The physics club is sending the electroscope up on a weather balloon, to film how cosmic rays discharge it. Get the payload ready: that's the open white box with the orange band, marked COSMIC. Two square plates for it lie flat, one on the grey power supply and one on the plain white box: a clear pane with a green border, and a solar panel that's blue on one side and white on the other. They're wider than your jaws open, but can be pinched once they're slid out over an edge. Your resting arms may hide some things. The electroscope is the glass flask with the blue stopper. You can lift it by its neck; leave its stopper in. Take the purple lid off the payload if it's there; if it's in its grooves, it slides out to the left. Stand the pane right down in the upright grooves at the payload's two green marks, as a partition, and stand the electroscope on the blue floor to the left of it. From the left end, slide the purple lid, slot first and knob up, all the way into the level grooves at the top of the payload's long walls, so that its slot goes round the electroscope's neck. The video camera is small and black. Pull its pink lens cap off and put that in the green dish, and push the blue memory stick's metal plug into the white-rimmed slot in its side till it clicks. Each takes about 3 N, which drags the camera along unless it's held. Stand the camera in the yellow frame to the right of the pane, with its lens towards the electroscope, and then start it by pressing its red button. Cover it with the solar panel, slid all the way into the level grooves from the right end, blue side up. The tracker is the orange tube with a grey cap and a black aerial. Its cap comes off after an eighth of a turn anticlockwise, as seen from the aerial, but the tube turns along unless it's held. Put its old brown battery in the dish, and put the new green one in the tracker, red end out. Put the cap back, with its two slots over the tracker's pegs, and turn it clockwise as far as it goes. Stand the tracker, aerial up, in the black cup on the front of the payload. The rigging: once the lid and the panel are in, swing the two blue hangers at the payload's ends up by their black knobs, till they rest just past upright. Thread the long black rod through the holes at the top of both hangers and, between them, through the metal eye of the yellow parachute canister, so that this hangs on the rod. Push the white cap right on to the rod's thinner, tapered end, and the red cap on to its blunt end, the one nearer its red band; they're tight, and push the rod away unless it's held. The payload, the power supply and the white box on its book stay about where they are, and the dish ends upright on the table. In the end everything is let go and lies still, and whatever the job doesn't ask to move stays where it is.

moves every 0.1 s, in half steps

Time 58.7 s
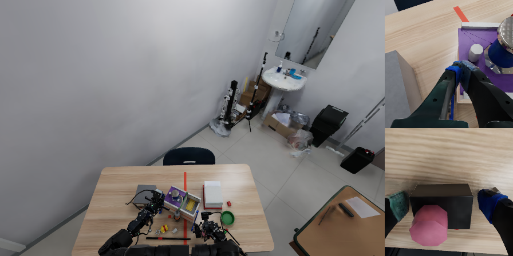C545 R530800321497599513599500517075e563732274 L464763364537550579591499458000e420719280

hold
hold
hold
R500500502500502500460 L500500500500500500540
R500500502500502500460 L500500500500500500540
R500500500500500500460 L500500500500500500535
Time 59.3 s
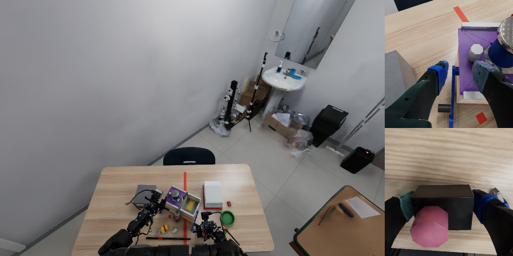C545 R530800322497599514599500517057e563732274 L464763364537550579591499458035e420719280

R500500500500500500460 L500500500500500500516
R500500500500500500460 L500500500500500500505
R500500500500500500460
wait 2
R500480500
R500460500
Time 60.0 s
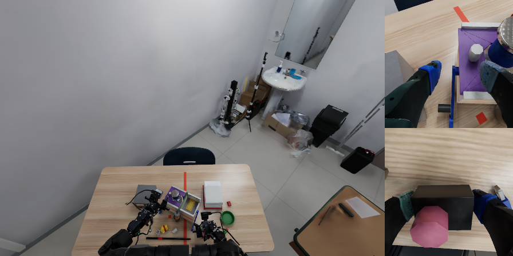C545 R530798321497599513599501516057e564731274 L464763364537550579591499458045e420719280

R504434500510492503490
R510422499516484507490
R505418488521474515490e547464450
R495418486527468521490e549454442
R455426486512484533490
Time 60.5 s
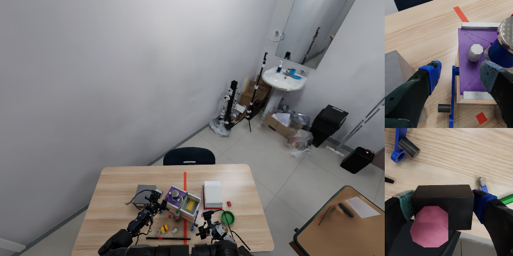C545 R530780319483595525594508532057e573725267 L464763364537550579591499458045e420719280

R420430494496498542490
R390430504487508549490 L491498486504508506500
R387430510485510549490 L482494469507514514500
R385436516484512547490 L461492438509526528500
R389440522482512543490 L452492415512536537500
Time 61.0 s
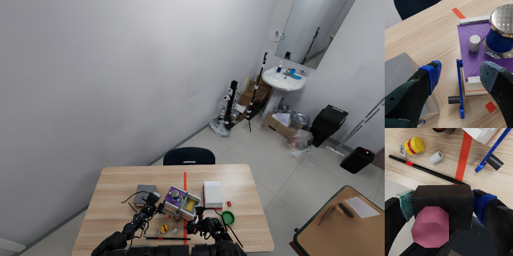C545 R504764320448584516585549521057e564731271 L460759358541547578584514448045e415712276

R390452536482508537490 L435494399514540543500
R392462544482506533490 L432496390514542547500
R393474557481504527490 L436498391511542549500
R395480565481502523490 L443498393511540549500
R400484567483502521490 L479506407514528545500
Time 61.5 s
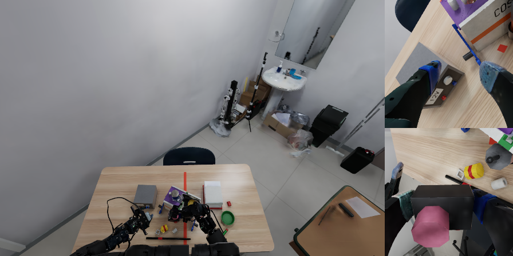C545 R478757333428570507570571507057e544736286 L447755335547551572549553431045e407692268

R407486563483502519490 L510516416514520543500
R429490548487502513490 L566524431516510535500
R450490535491502510490e474480547 L595530445520500533500
R477494519496502506490e500486530 L618528456523498525500
R494500508 L622526464523496523500
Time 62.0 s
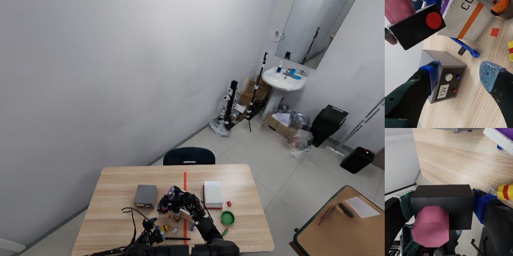C545 R464755342422562502562578499057e534732297 L461761323530550582521580444045e408699266

L597514479523502527500
L577504486518510531500
L534492502518516541500
Re512496509 L511486511516522547500
Re512496509 L495478518515526551500
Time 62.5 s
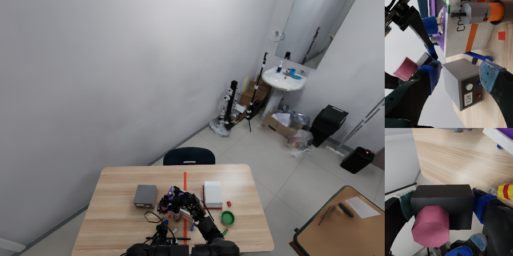C545 R464755342421562502562579499057e535732298 L472761322524546586487589456045e415713264

L487474521515528553500
L483474521517528555500
L483474523517528555500
L485474521515526551500
L487474521515524549500e492482506
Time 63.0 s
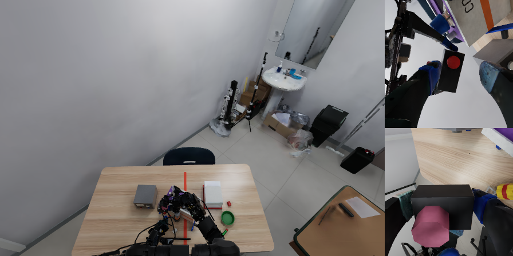C545 R464755342422562502562578500057e535732298 L468755327521546586434572478045e412708268

L489482515512518537500
L491484512509512524500
L496492504503508512500
L500494504
hold
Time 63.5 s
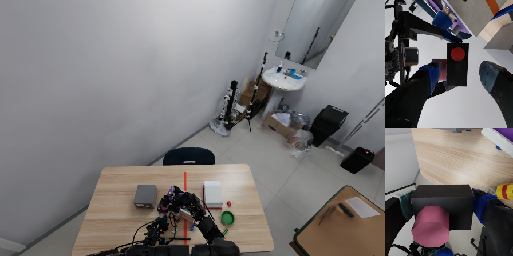C545 R464755342422562502562578500057e536732298 L467753329521545586422562487045e411706269

hold
hold
L507506514
L511512529
L512514535500502500500
L512512537
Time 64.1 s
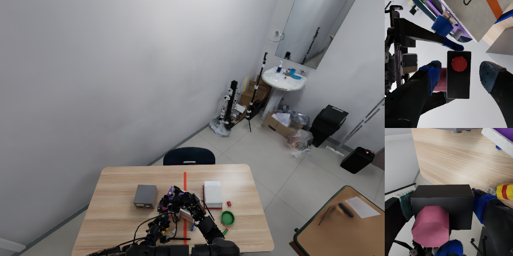C545 R464755342422562502562578500057e536732298 L468755333523546586422561488045e412709270

L510512535
L510512533
L507506520
L503500510
hold
